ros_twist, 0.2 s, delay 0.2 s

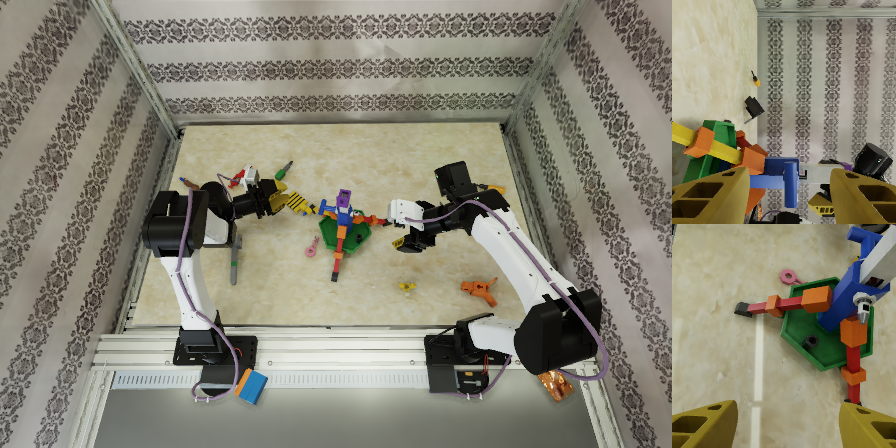R 235 -139 195, 15 67 -73, 99 -6 15, 52. L 384 151 136, 34 -94 0, 0 0 100, 43. Camera -173 -11 966, 49 2 -87, 0 -100 -2

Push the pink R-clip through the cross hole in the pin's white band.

right_twist: {linear: {x: -0.060, y: 0.128, z: -0.012}, angular: {x: -0.77, y: -0.04, z: 0.65}}
right_gripper: {position: 0.053}
left_twist: {linear: {x: 0.000, y: 0.000, z: -0.002}, angular: {x: 0.00, y: 0.00, z: 0.00}}
left_gripper: {position: 0.044}
